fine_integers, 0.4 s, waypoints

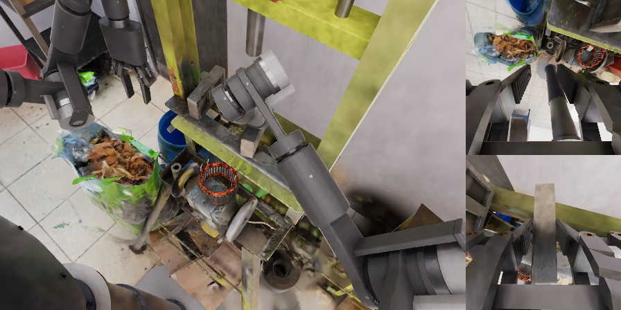R 585 -18 1060, 56 16 -81, 27 -96 0, 33. L 436 257 1092, -13 -4 -99, 27 -96 0, 43. Camera 181 -251 1654, 41 31 -86, 62 -79 0
58514,-1847,105974,-28871,-3983,-9290,3312,43632,25657,109242,30842,4170,-2132,4268

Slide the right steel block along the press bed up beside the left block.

58408,-863,107283,-28817,-3826,-9666,0,43635,25659,109242,30843,4162,-2130,4518
